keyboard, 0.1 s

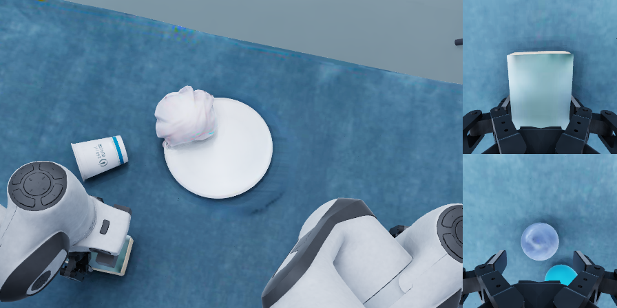R 250 918 141, 0 100 0, -16 0 -99, 84. L -244 983 209, -2 100 -2, -23 -3 -97, 63. Camera 1003, 0 93 37, 100 0 0

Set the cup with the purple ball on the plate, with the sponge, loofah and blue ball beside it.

L> f1 x40
